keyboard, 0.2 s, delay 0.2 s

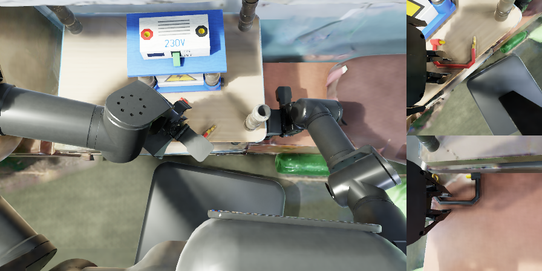R 280 1034 183, -5 100 -3, 100 5 3, 32. L -81 714 132, 5 100 2, -66 5 -75, 33. Camera 730, 0 99 16, 100 0 0

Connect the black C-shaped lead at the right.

R> w1 x32 L> x33
